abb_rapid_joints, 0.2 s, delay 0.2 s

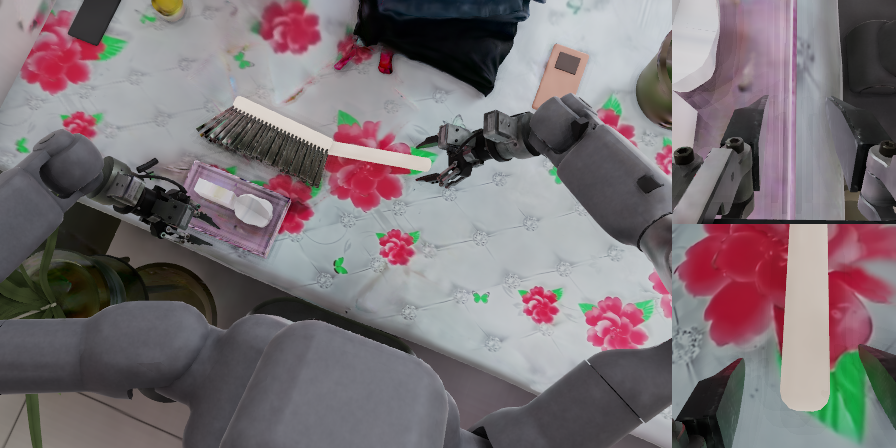R joints -132 -62 69 80 71 11 -51, 463 -6 33, -22 61 -76, 94 34 -1, 66. L joints -1 24 59 -120 -37 -16 65, 176 313 47, -1 -64 -77, -100 0 1, 33. Camera 114 32 1093, 16 7 -98, 38 -93 0
T_ROB_R: MoveAbsJ [-131.7,-62.5,69.4,80.3,70.6,11.1,-51.3], vmax, fine, tool0;
T_ROB_R: g_MoveTo 65.6;
T_ROB_L: MoveAbsJ [-0.8,24.0,58.6,-120.2,-36.6,-15.6,65.2], vmax, fine, tool0;
T_ROB_L: g_MoveTo 32.7;

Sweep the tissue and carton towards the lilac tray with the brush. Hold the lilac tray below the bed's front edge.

T_ROB_R: MoveAbsJ [-123.8,-58.9,70.0,81.1,72.8,8.6,-58.9], vmax, fine, tool0;
T_ROB_R: g_MoveTo 88.2;
T_ROB_L: MoveAbsJ [2.3,29.8,45.4,-118.7,-46.3,-15.8,75.7], vmax, fine, tool0;
T_ROB_L: g_MoveTo 83.6;
